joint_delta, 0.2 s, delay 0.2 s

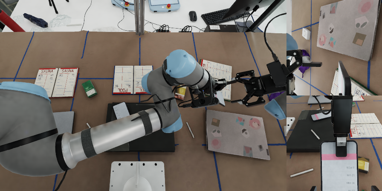R joints 60 -88 89 -1 148 -1, 423 -409 189, 1 71 -71, 100 -1 0, 87. L joints -26 -168 -46 -150 -115 89, 422 -334 200, -1 -71 -71, 0 71 -71, 10. Camera 226 -17 691, 35 -1 -94, -1 -100 1

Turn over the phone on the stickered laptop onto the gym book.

R457502506472457468501 L500500500500500500490
